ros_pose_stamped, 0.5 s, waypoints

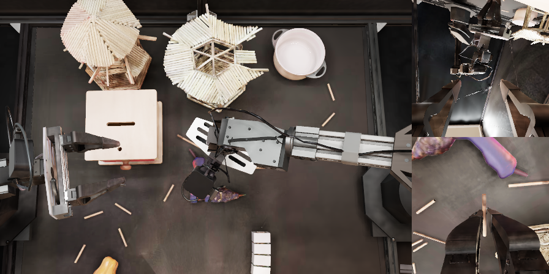R 99 -47 63, 0 1 -100, 53 85 1, 3. L 58 143 245, 18 -98 -9, 96 19 -21, 58. Camera -2 -3 871, 16 -1 -99, -1 -100 1
right_pose: {position: {x: 0.0988, y: -0.0469, z: 0.0628}, orientation: {x: 0.273, y: 0.962, z: 0.004, w: 0.001}}
right_gripper: {position: 0.0030}
left_pose: {position: {x: 0.0575, y: 0.1434, z: 0.2445}, orientation: {x: 0.409, y: 0.613, z: -0.486, w: 0.469}}
left_gripper: {position: 0.0582}

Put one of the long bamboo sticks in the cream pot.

right_pose: {position: {x: 0.1038, y: -0.0956, z: 0.0927}, orientation: {x: 0.363, y: 0.932, z: 0.005, w: -0.019}}
right_gripper: {position: 0.0000}
